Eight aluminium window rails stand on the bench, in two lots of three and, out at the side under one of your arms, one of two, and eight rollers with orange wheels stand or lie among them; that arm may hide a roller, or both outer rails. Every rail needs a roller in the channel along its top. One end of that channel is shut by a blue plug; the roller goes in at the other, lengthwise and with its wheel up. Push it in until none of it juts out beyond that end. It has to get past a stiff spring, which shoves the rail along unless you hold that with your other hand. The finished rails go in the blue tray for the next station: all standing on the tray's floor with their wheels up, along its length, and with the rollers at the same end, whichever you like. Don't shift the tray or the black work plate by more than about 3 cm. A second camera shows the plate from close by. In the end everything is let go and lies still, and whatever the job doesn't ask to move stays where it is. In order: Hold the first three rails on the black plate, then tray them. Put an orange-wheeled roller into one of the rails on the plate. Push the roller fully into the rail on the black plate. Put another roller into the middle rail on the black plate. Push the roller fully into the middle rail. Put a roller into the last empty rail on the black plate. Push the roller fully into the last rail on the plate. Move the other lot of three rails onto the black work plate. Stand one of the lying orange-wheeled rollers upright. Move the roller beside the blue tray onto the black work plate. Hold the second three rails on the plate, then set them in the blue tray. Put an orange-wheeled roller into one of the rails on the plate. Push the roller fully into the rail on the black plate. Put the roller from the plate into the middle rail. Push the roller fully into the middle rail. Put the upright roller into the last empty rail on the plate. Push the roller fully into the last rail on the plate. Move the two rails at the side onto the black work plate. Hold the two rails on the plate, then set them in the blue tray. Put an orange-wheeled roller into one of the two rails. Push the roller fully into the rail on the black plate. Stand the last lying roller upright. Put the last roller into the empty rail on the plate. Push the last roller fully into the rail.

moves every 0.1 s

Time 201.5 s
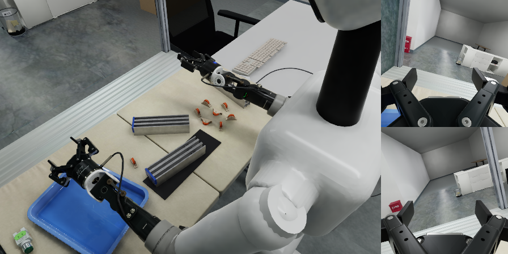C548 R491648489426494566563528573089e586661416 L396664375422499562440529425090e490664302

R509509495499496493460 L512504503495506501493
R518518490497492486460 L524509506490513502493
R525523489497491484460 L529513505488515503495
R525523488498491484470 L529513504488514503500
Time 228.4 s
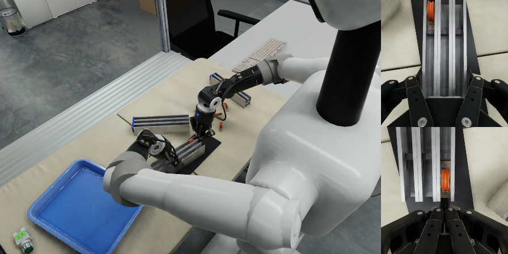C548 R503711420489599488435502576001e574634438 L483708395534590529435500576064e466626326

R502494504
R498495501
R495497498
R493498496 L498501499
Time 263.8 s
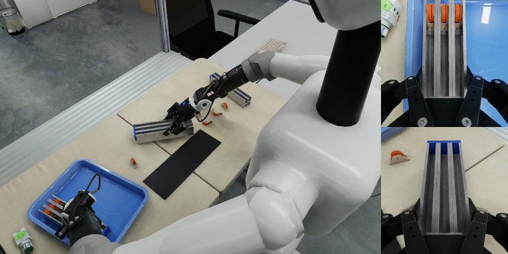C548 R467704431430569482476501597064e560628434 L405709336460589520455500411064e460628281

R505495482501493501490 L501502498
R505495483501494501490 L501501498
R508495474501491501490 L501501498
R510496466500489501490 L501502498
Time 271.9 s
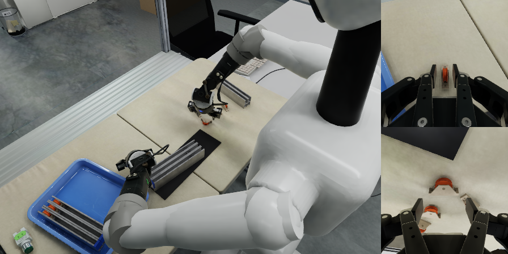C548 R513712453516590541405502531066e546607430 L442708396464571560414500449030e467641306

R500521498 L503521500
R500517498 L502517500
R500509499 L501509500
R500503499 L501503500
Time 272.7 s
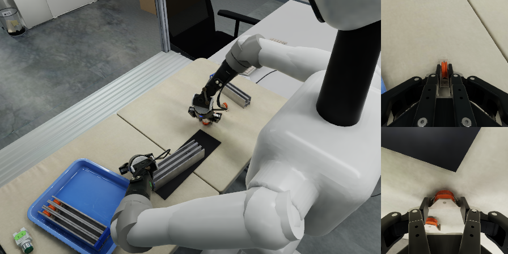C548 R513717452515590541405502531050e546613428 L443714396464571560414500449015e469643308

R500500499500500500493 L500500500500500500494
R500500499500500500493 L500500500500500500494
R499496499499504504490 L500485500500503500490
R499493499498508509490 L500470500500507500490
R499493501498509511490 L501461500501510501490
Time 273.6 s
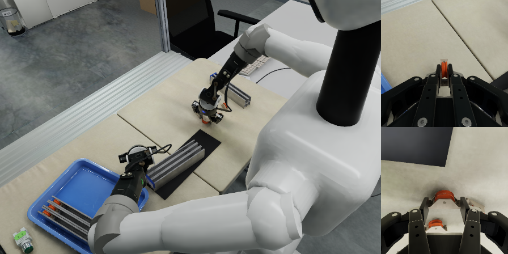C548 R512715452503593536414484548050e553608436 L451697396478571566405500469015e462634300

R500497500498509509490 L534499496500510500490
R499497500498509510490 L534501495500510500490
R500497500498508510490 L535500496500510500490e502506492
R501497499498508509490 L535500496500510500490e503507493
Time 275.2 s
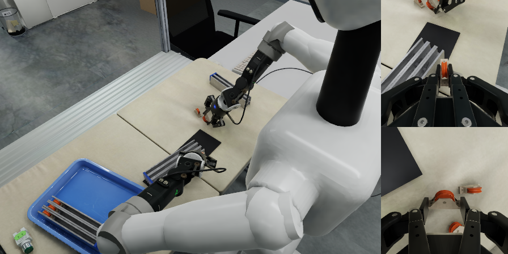C548 R512710452467588534466456583050e573612446 L509698390520572567405499530014e465639302

R503501498497509511490 L530513497500511499490
R503501498497511512490 L522526498500512499490
R504502498498508507490 L511522499500507500490
R503502497498507508490 L505519500500505500490
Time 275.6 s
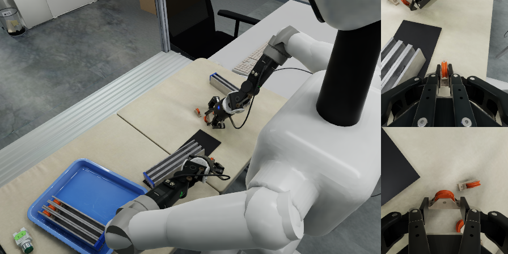C548 R513710452459584536484454587050e579617447 L516706390530571564410499543014e468642305

R501500498498509510490 L502521500500506500490
R504502497497508507490 L500519499500505500490
R502501497497509510490e517517498 L501514500500504500490
R502501498497511513490e520522497 L501512500
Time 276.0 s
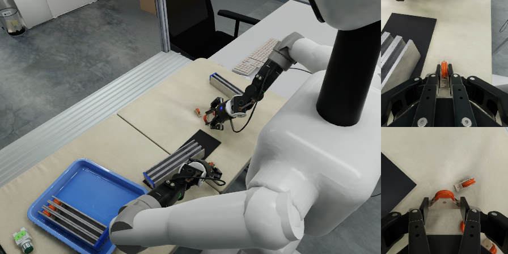C548 R513709452451578540503456590050e584622447 L516713390534572561413499549014e469644307

R505504497498507507490 L501507500
R505504497498508507490 L501503500
R501501498497511512490
R504504497496512513490
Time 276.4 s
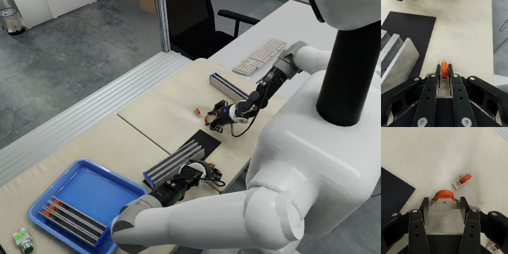C548 R514709452445571544522461589050e590630444 L517714390534571561413499549014e470644308

R505504497497512513490
R505505497497513513490e522530485
R505505498496513513490e522532482
R506507498496513513490
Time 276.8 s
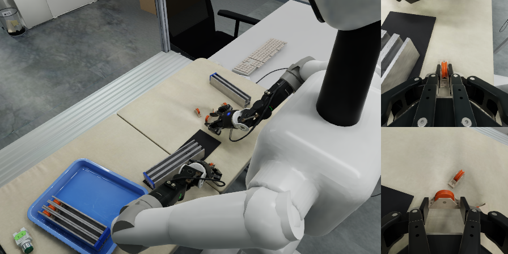C548 R515709452440561552545471585050e598641438 L517714390534571561413499549014e470644308

R505507497497513513490
R503507497497513513490
R505509497495513513490
R503508497496512513490
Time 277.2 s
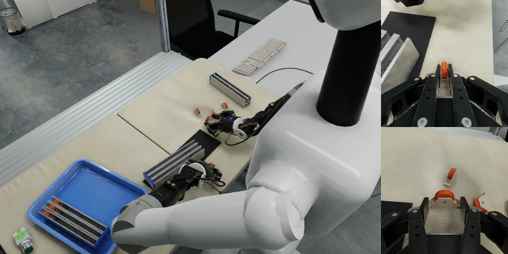C548 R517710453439550561564486575050e604653428 L517714390534571561413499549014e470644308

R503507497496512513490
R502508497497510511490
R502509498498508508490
R501507498498505504490
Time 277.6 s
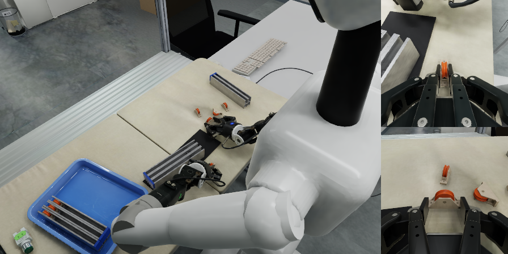C548 R518712452440543568574498567050e605660419 L517714390534571561413499549014e470644308

R501504498
hold
hold
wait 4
R500500500500500500515 L500500500500501500515
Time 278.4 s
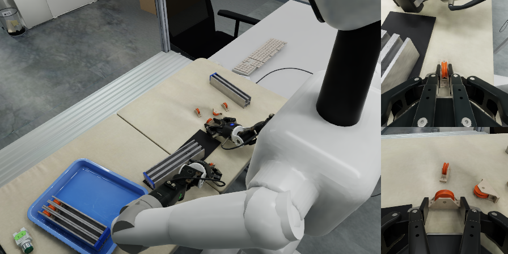C548 R518713452441544568575499566050e605661418 L517714390534571561413499549014e470644308

R500500500500500500515 L500500500500501500515
R500500500500500500511 L500499500500500500511
L500497502
L500497502
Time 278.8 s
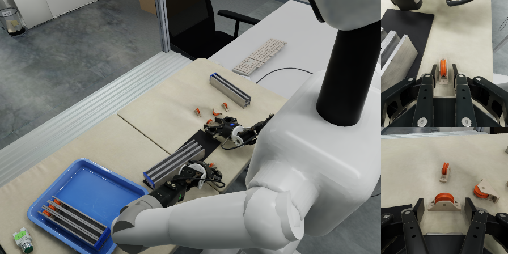C548 R518713452441544568575499566063e605661418 L517715389534572560413500550028e470645308

L499497502
L499497503
R500486500498500499500 L499483503500501500500
R500472500496501497500 L499470502500502501500
R499460502492502494465 L497456505498505504540
R504462499485505491465 L496450504495508505540
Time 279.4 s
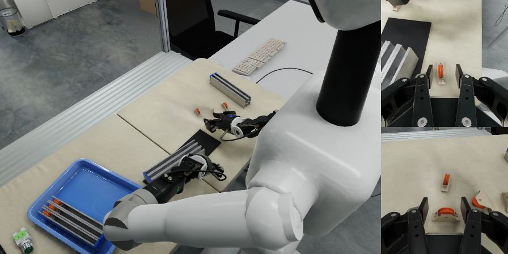C548 R517703452444552565575499566043e608662416 L518704388536576554416501555051e466638309

R507461503484505491477 L482461508497509505540
R510461508485505491494 L467479509498508506523
R510468509488504493500 L466489508497506505511
R512480517490503494500 L467492508497506504500
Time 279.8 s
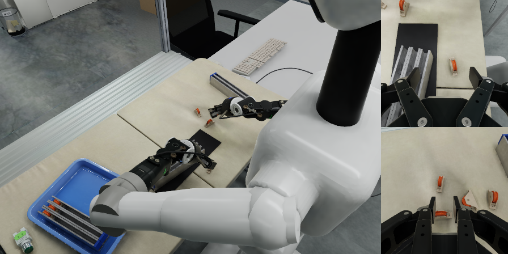C548 R521693454455571555579502561029e608661417 L507697390537582544424500565083e462628312

R516492523491503494500 L464494507497506505500e496487506
R517495524492503494500e503497504 L466495508497506505500e498489507
R520497525491503493500e501499501 L467495508497506504500
R523501524488504492500 L465495509497507504500
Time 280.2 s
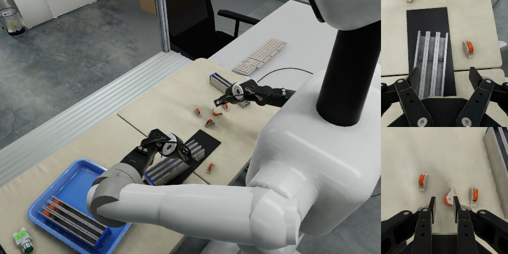C548 R527692462464581546581503558029e609659420 L494697390536586536429500571083e461624315

R518499521492502494500 L473494508498505504500
R517496524492502495500e498493509 L484502507499504503500
R522499525489503492500e496491512 L490511504498505503500
R516498521492503494500 L495510503499503502500e504494514
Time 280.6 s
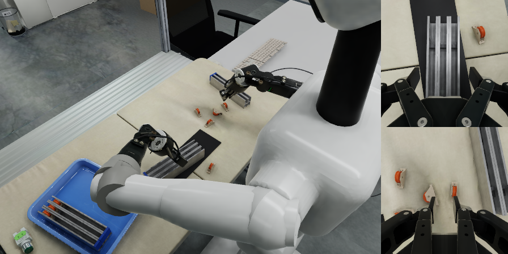C548 R536694471475591533583503555029e609655425 L485699392534589529435500576083e462623320

R508507514493503495500 L500502503e501491510
R504517507492503495500 L498495505
R502518504493502495500 L499495505
R501513502494501496500 L500496504
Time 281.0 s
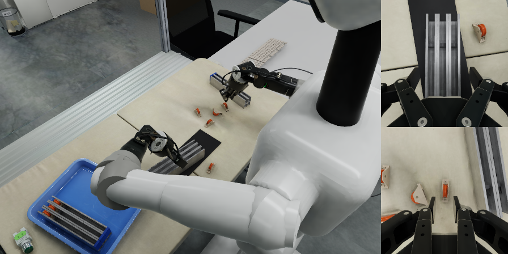C548 R539700475484596523586502551029e605653427 L485701392534590528436500576083e462621322

R500509501495501497500 L500496503
R499508501497501498500 L501496503e499488507
R498508500497500498500e496495506 L501496503e500487508
R498507500497500498500e496494507 L499493505
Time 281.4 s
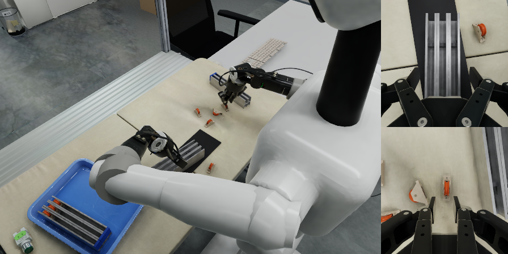C548 R539705474487598518586503551029e602653428 L485701392534590528435500576083e462618323

R501504504499501498500 L500495504
R500505502498501499500 L501496504
R499506500497500498500 L501496503
R498504500 L501496503e500490506
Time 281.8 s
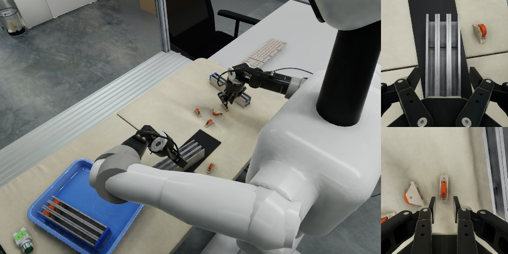C548 R540707475490598514587501550029e600652429 L485701392534590529435500576083e462618324

L500496503e500490506
L499494505
L500495504
L501496503
L501496503
L501496503
L501496503
L501496503
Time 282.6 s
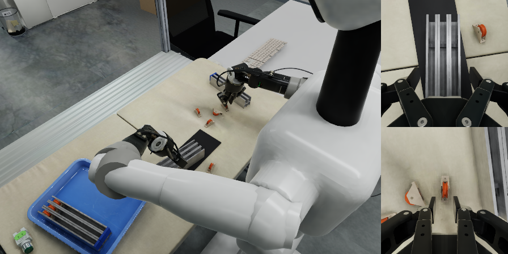C548 R539707475490598514587501550029e600652430 L485700392534590529436500576083e462616325

L500496503
L500498502
hold
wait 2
R501507499 L500505501503500496500
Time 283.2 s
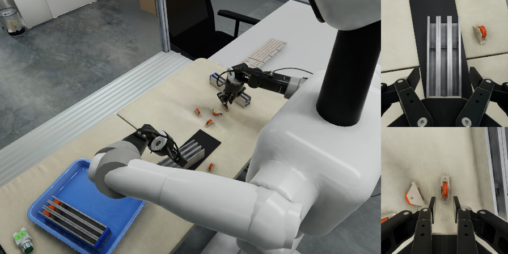C548 R539708475490598515587501550029e600652429 L485700393535589530436499577083e462616325

R501513498 L500511502507500492500
R502518497 L499518498504499494500
R502518498 L500520496
R502514499 L501515498
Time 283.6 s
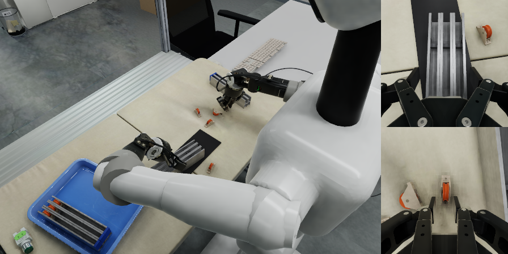C548 R539714475490598515586501550029e599654428 L485706393540585535435499576083e463621324

R501510499 L502511499e504500508
R501505499 L501506499500500500460e502496507
R501502499 L499500501500501500460
L499499500500500500460
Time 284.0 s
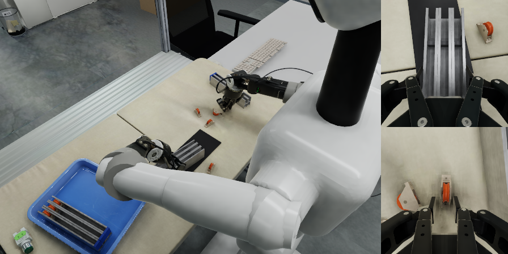C548 R539716475490598515586501550029e598654427 L485708393541584535435500576064e464621326

L500500500500500500460
L500500500500500500460
L500500500500500500460
R501501499500501500477
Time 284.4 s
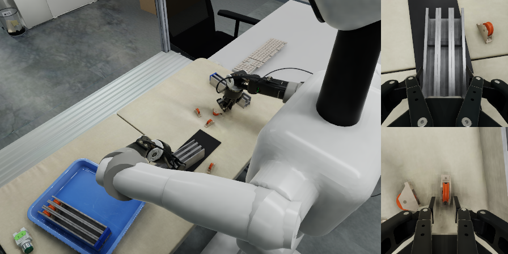C548 R539716475490598514587501550023e598654427 L485708393541584535435500576064e464621326

R501501500500500500477
R500500500500500500488
R500500500500500500493
R500500500500500500493
R500500500500500500493
R500489500500496500490
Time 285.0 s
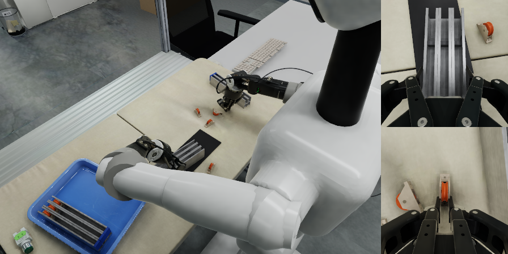C548 R539715474490599514586502551013e599654427 L485708393541584535435500576064e464621326

R500477500500491500490
R498475497501486500490
R495479493501482500490e513486514
R492488486501481500490e510488511
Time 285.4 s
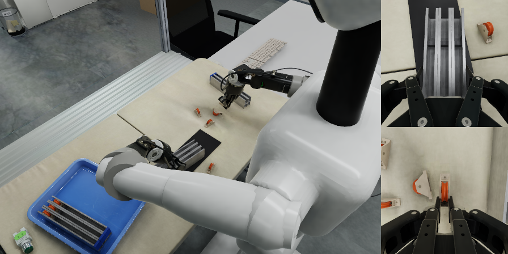C548 R537708471487599510575503566013e602651431 L485708393541584535435500576064e464621326

R491493486502481500490
R489498481500480500490
R489498481500481500490
R488498481501481501490
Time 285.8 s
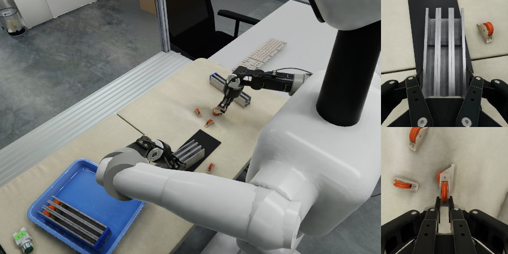C548 R533707463485599507553502585013e604649432 L485708393541584535435500576064e464621326

R488498480501480501490
R489498480501481500490e499493507
R489498481501481500490e497492508
R489497483501480500490
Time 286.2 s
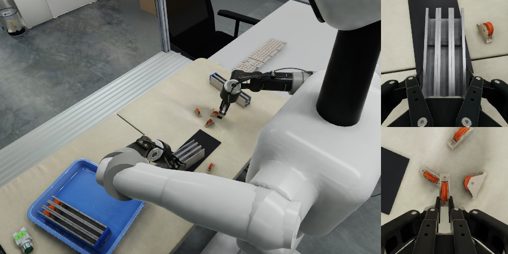C548 R527707453483598502523502597013e603647434 L485708393541584535435500576064e464621326

R488498481500481500490
R488498480500481500490
R487498479500480501490
R487498480500481501490
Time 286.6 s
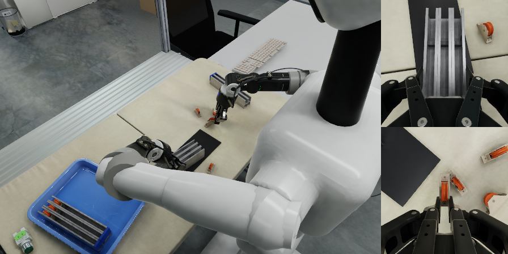C548 R522707444483598497494502600013e600646435 L485708393541584535435500576064e464621326

R487498479501481500490
R487498479501480500490
R487498480500480501490e487494505
R487498481500481501490e486494505
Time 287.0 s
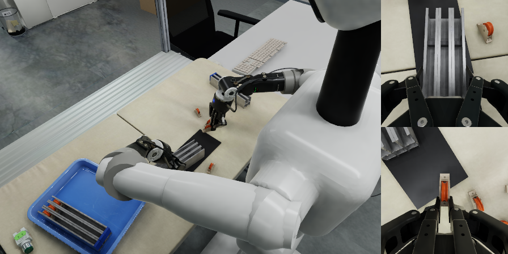C548 R517707435484598492469502595013e596646435 L485708393541584535435500576064e464621326

R488498483501482500490
R492499489501489500490
R493499491501491500490
R493500490501489500490
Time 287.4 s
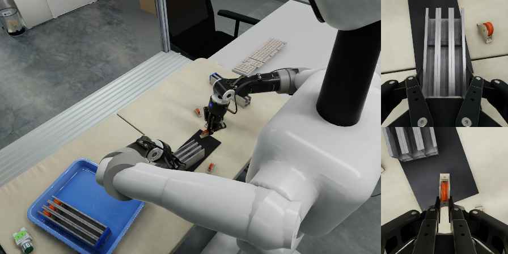C548 R514707428486598490451502587013e591645435 L485708393541584535435500576064e464621326

R492499490500489501490
R494499493500493501490
R495501496501495500490
R495502496501495500490e491493504
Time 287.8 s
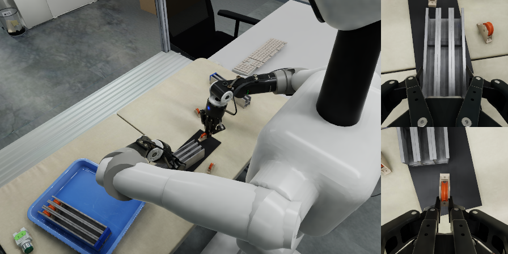C548 R512707424487598488441502581013e588645435 L485708393541584535435500576064e464621326

R494502496500495500490e491491505
R495500498501496500490
R495501497501496500490
R496501497501496500490
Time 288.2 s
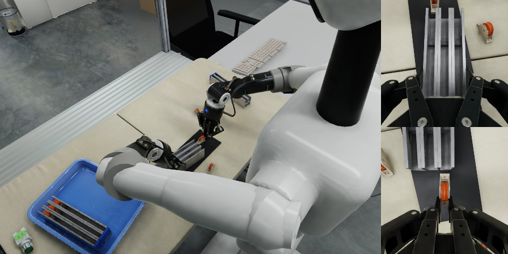C548 R510708422488598487435502576013e585643436 L485708393541584535435500576064e464621326

R497500500
Re498495504
Re499495504
R500499503
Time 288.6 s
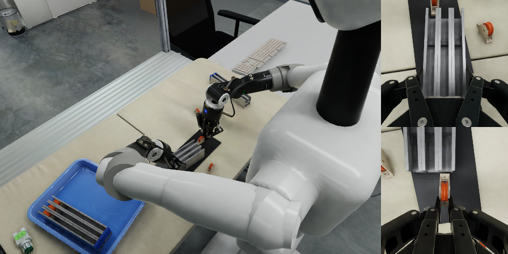C548 R509708421488598487434502575013e584642436 L485708393541584535435500576064e464621326

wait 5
R500499501
R499498501
R497499499
R495500496
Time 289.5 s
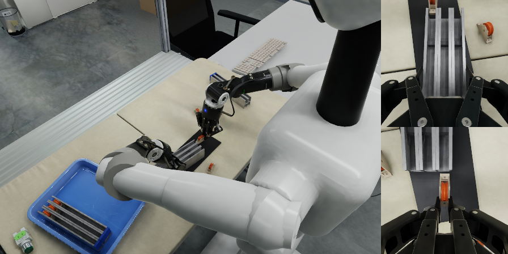C548 R509708422488599488434501575013e584641437 L485708393541584535435500576064e464621326

R494500494e492494502
R496500496e494492504
R498499501
hold
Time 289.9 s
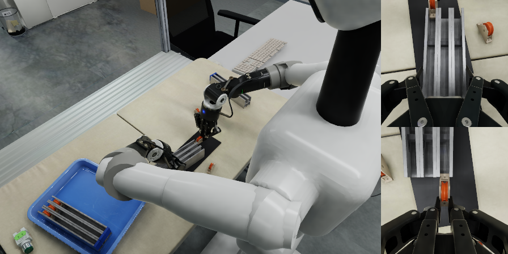C548 R507708421488599488434501575013e581640437 L485708393541584535435500576064e464621326

hold
hold
R497501497
R494503494
R488502489
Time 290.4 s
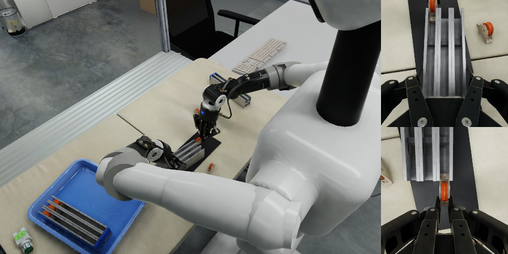C548 R506709419488599488435502576013e580640437 L485708393541584535435500576064e464621326

R484501487
R488499491500499501514
R496499496500499500510
R500500499500500500507
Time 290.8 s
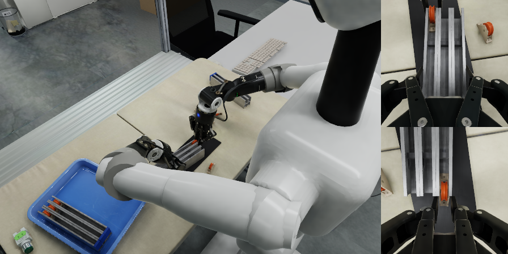C548 R502708417488598488434501575022e577641435 L485708393541584535435500576064e464621326

hold
Re498496502
Re498496502
R507502507
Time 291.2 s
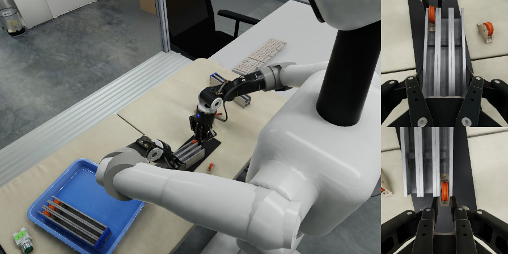C548 R502709417488598488434501575022e576640436 L485708393541584535435500576064e464621326

R514505512
R514506510
R506503503500500499483
R502501499500499500483
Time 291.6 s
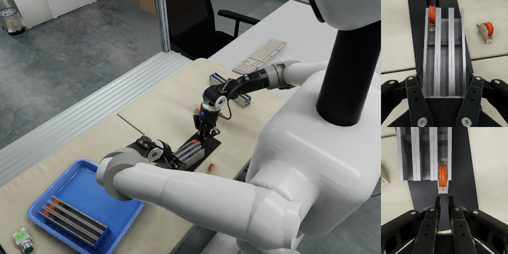C548 R506710420488598488435501576009e580639437 L485708393541584535435500576064e464621326

R501501499500500500492
hold
hold
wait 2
R495500494
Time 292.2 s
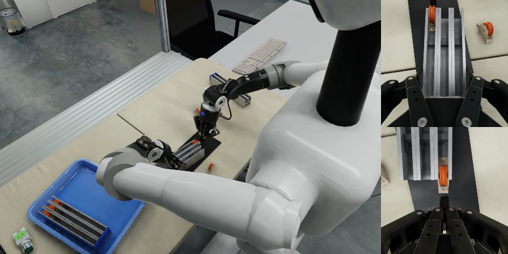C548 R506710420488599488435501576002e580639437 L485708393541584535435500576064e464621326

R491499491
R489499491
R491498494
R493498495e491495501
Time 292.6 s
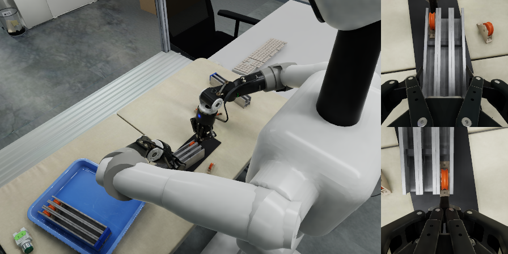C548 R503710417488598488435501576002e577640436 L485708393541584535435500576064e464621326

R494498496e492494501
R491497495
R490497493
R492497494
